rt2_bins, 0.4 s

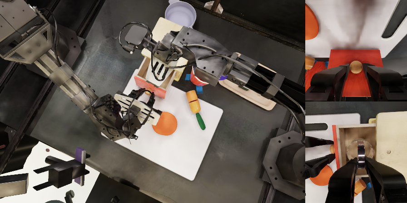R 66 69 139, 1 25 -97, 100 -2 1, 11. L -1 73 57, 67 0 -74, 0 100 0, 24. Camera -137 -9 707, 18 8 -98, 43 -90 0

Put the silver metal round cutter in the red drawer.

0 128 128 111 128 128 128 255 128 128 128 128 128 128 255
